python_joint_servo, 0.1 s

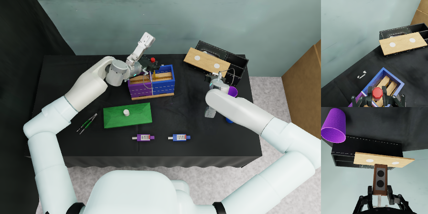R joints 110 54 -119 -102 -46 -12 54, 570 -284 232, 69 -14 -71, 20 98 1, 28. L joints -84 27 80 -78 -91 44 14, 620 -6 283, 60 -48 -64, -63 -78 0, 19. Camera 46 -43 1177, 37 0 -93, 0 -100 -1
right.servo_j([1.918, 0.946, -2.085, -1.781, -0.808, -0.211, 0.945])
right.gripper.move(0.028)
left.servo_j([-1.468, 0.467, 1.392, -1.354, -1.581, 0.765, 0.246])
left.gripper.move(0.019)

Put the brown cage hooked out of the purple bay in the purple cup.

right.servo_j([1.825, 1.057, -2.089, -1.742, -0.907, -0.191, 0.885])
right.gripper.move(0.000)
left.servo_j([-1.468, 0.468, 1.391, -1.354, -1.580, 0.764, 0.247])
left.gripper.move(0.000)
